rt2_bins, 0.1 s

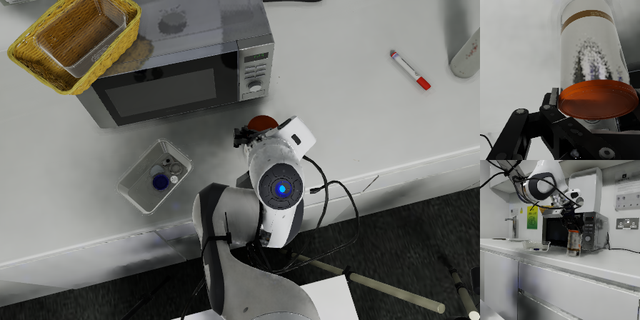R 500 -144 126, 59 -10 -80, 27 96 8, 77. Camera 140 -8 1050, 31 -7 -95, -22 -97 0

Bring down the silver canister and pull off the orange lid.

0 128 128 128 131 127 128 80
